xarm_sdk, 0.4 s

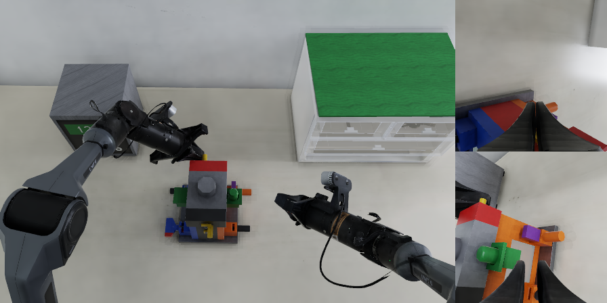R 313 -113 139, 57 67 -48, 14 -65 -75, 9. L 434 75 119, 10 -63 -77, 11 -76 64, 0. Camera 4 4 865, 51 0 -86, 1 -100 0
right.set_servo_cartesian([312.6, -113.5, 139.3, -122.5, -27.6, -24.1])
right.set_gripper_position(77)
left.set_servo_cartesian([433.5, 75.4, 119.4, 140.4, -0.4, 8.8])
left.set_gripper_position(0)

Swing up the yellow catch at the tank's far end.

right.set_servo_cartesian([349.2, -77.3, 209.6, -113.6, -36.7, -24.8])
right.set_gripper_position(682)
left.set_servo_cartesian([390.8, 110.0, 184.2, 145.8, -10.1, 6.4])
left.set_gripper_position(454)
